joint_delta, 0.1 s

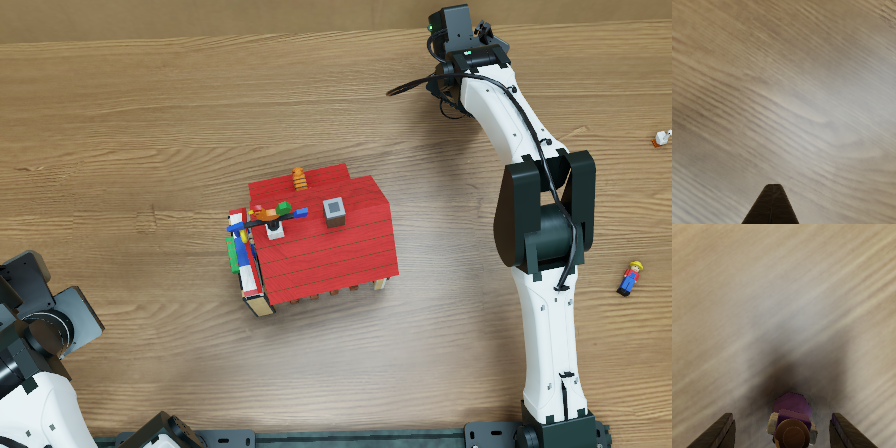R joints 11 146 126 -46 20 43, 585 -209 43, 42 -29 -86, -60 -80 -3, 40. L joints 39 55 50 -61 3 7, 175 380 173, 36 21 -91, 51 -86 0, 0. Camera 34 36 906, 34 -1 -94, -3 -100 0

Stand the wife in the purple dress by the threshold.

R500501490508497491501
